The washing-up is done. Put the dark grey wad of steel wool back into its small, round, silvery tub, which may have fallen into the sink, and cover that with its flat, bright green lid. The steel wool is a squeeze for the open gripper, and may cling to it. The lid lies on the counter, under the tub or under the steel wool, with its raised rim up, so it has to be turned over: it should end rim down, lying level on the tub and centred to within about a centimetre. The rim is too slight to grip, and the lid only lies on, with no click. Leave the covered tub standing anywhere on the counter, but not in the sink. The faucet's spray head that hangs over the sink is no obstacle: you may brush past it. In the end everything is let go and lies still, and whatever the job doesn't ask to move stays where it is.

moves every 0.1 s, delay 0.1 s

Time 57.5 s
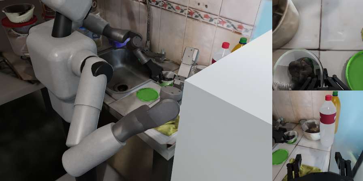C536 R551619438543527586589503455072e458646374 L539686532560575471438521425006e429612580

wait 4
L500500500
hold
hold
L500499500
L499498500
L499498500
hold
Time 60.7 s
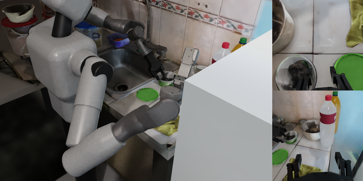C536 R551619438543527586589503455072e458646374 L535674526550581471433515427039e433605577

L478551421501508520500e544546463
L478539427498506517500e534541465
L491515464498502507500e515520483
L500502493
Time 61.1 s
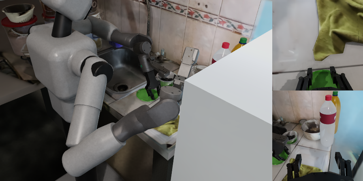C536 R551619438543527586589503455072e458646374 L528690502529591469425501433039e445617566

hold
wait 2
L500502500
L500503500
L500503500
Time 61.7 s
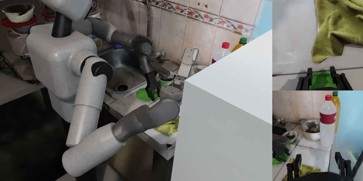C536 R551619438543527586589503455072e458646374 L528690501528591469426500433039e445618566

L500504501e502490500
L500504501e502488500
L501503504
L501503501
